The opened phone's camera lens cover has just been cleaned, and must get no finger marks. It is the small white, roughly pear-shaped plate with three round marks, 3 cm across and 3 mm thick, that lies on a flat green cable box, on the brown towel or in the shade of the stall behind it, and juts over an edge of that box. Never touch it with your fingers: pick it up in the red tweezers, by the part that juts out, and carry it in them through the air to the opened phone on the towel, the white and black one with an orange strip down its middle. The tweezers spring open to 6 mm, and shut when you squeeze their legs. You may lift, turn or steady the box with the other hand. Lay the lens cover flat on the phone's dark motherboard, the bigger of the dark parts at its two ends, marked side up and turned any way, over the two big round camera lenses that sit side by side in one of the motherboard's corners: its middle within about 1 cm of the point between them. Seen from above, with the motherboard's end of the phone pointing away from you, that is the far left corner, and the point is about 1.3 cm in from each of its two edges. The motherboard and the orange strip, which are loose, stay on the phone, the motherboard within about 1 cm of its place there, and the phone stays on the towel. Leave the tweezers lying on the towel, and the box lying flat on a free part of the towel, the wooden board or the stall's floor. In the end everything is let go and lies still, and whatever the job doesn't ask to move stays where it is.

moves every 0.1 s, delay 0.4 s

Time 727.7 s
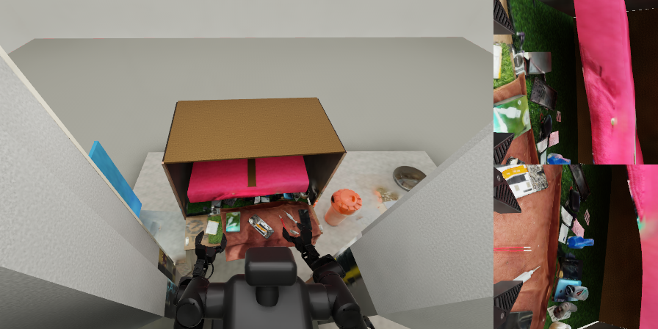C550 R562794379471546584595503531082e607757243 L455782369512529595599501487108e439753222

hold
hold
hold
hold
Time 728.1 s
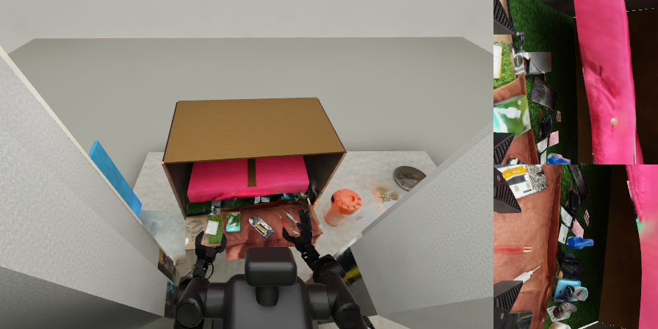C550 R562794379471546584595503531082e607757243 L455782369512529595599501487108e439753222

hold
hold
hold
hold
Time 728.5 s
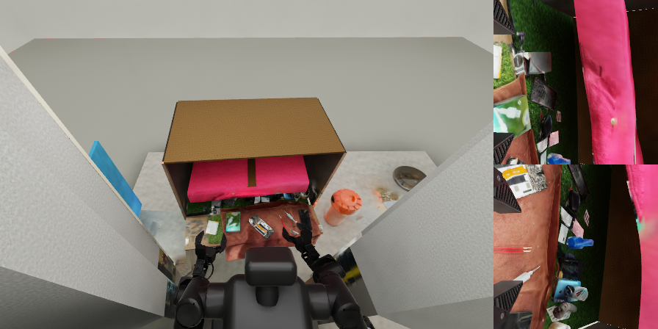C550 R562794379471546584595503531082e607757243 L455782369512529595599501487108e439753222

hold
